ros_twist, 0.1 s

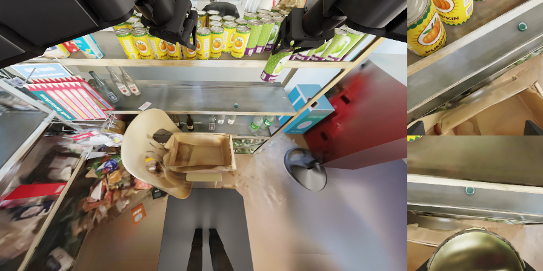R 615 -215 76, 54 5 -84, 9 -100 -1, 53. L 595 82 100, 53 -30 -80, -50 -86 0, 64. Base. Camera 217 25 246, 49 0 -87, 1 -100 1

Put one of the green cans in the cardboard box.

right_twist: {linear: {x: -0.036, y: 0.086, z: -0.118}, angular: {x: -0.01, y: -0.01, z: 0.05}}
right_gripper: {position: 0.012}
left_twist: {linear: {x: 0.031, y: -0.038, z: -0.001}, angular: {x: 0.02, y: 0.02, z: -0.14}}
left_gripper: {position: 0.064}
cmd_vel: {linear: {x: 0.000, y: 0.000}, angular: {z: 0.00}}
